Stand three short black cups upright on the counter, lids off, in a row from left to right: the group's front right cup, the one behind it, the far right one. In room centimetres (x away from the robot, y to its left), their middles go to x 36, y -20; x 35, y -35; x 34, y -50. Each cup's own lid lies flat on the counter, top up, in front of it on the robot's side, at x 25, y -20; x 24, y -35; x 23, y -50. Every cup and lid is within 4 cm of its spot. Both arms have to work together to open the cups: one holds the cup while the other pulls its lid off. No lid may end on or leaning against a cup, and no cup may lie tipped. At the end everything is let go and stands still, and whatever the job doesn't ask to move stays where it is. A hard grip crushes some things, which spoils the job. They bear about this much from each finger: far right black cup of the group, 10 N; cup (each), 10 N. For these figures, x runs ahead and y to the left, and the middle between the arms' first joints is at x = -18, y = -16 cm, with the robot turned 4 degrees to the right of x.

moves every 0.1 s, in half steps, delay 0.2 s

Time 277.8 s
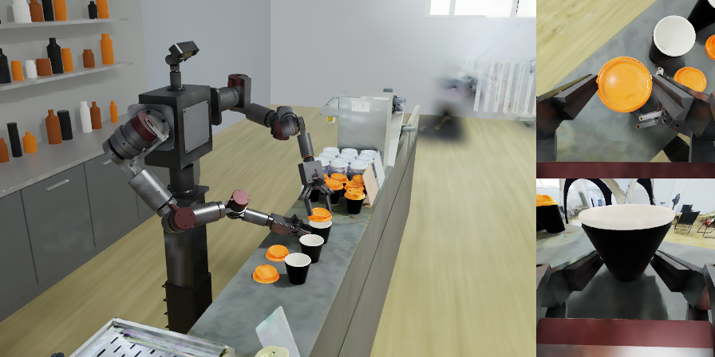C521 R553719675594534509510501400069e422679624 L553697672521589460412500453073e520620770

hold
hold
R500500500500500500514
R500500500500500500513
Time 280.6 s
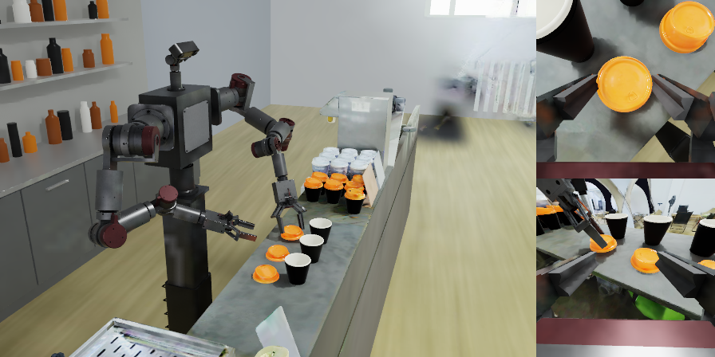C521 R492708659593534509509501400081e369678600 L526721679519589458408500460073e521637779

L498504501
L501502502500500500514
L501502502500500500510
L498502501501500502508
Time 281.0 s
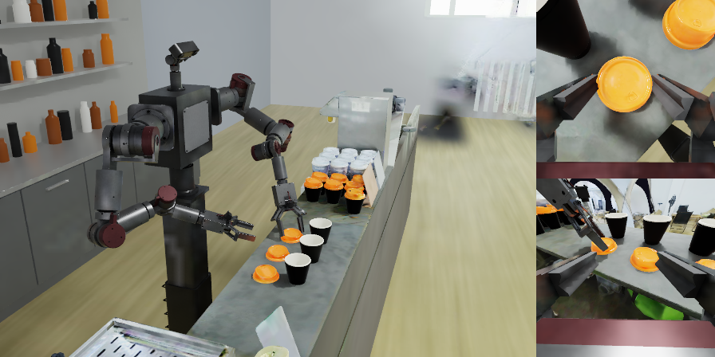C521 R492708658594534509509501400081e369678600 L526722679519589458408500460075e520638779

hold
hold
hold
hold
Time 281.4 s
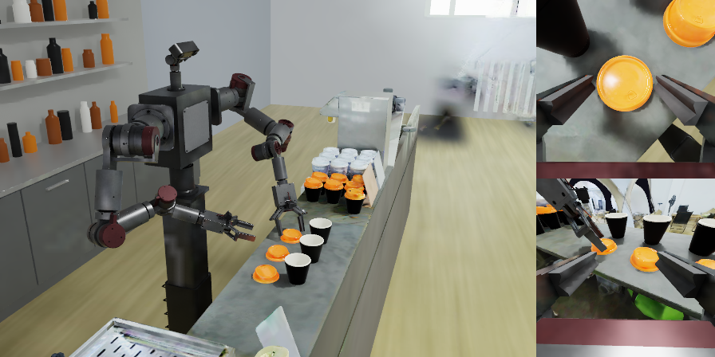C521 R492708658594534509509501400081e368678600 L525723680518589459408500460082e521638779

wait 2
L501484502
L501468502
L500446504
L499432509
L497424527
L493422543
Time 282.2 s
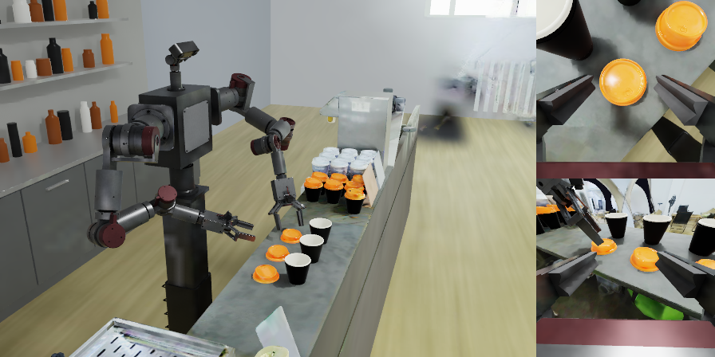C521 R492708658594534509509501400081e368678600 L524713681517589459408500461082e523634781

L493434551
L492446554
L496462542
Re490498508 L498474529
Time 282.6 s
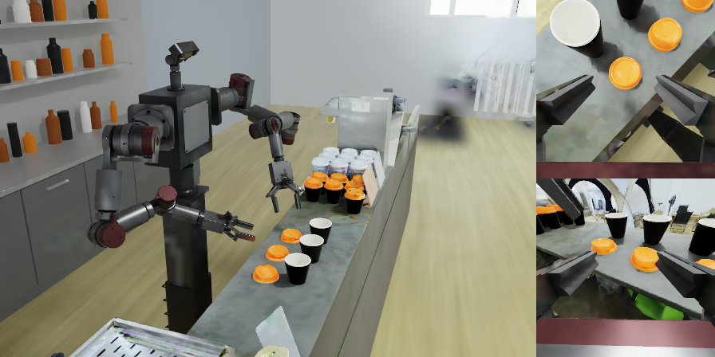C521 R492708658594534509509501400081e368678600 L521699691517589459408500461082e528629786

Re490498508 L501488515
L501498504
hold
hold
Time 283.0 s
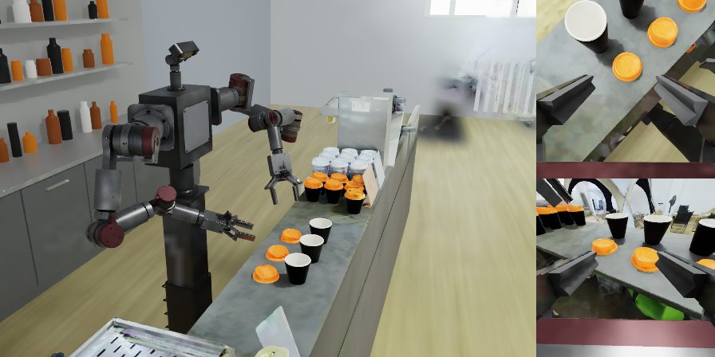C521 R491708659594534509510501400081e367678600 L521696695518589459408500461082e530628789

hold
hold
hold
hold
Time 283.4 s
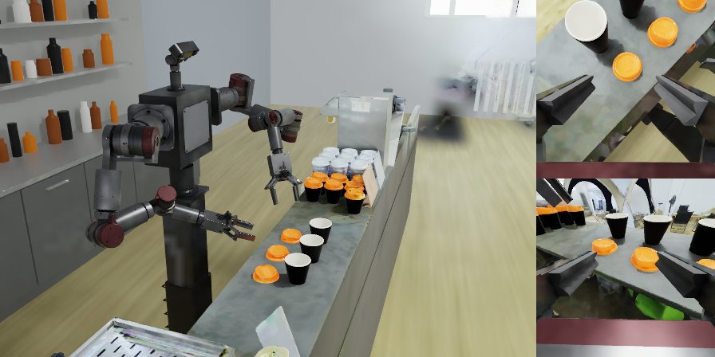C521 R491708659594534509510501400081e367677600 L521696695518589459408500461082e530628789

hold
hold
hold
hold
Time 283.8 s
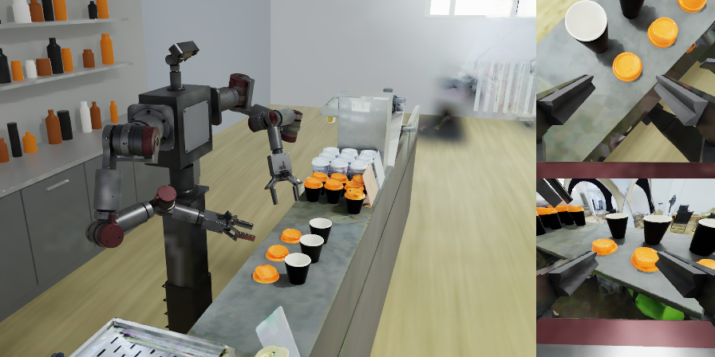C521 R491708659594534509510501400081e367677601 L521696695518589459408500461082e530628789

hold
hold
hold
hold
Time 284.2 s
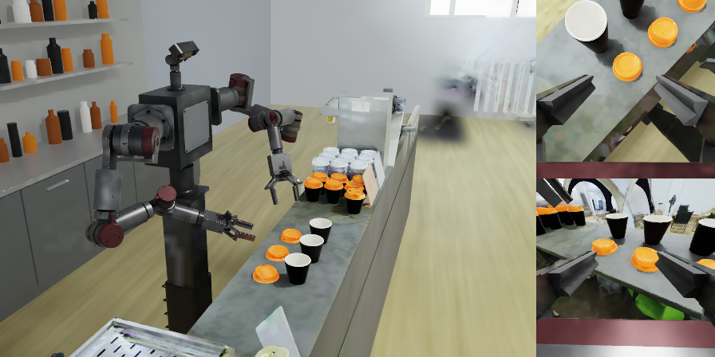C521 R491708659594534509510501400081e367677601 L521696695518589459408500461082e530628789

done
